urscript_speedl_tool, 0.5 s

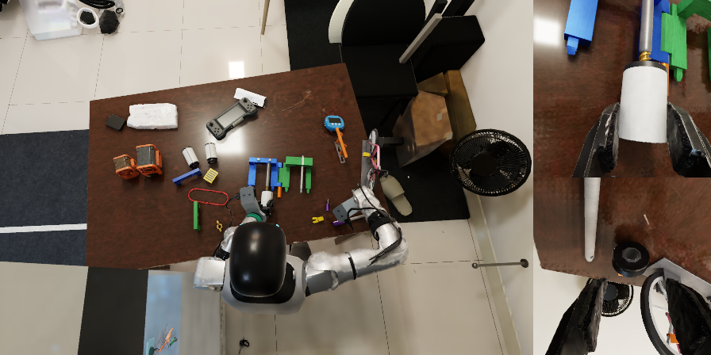R 334 1019 246, 33 93 16, -43 0 90, 50. L -15 1035 245, 33 64 70, 91 -40 -6, 40. Camera 1078, -1 95 31, 100 1 0

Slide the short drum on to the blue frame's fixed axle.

speedl(in_tool([0.000, 0.000, 0.000, 0.00, 0.00, 0.00]), a=5) # right
rq_move(94) # right
speedl(in_tool([0.011, 0.001, 0.012, 0.00, 0.00, 0.00]), a=5) # left
rq_move(255) # left
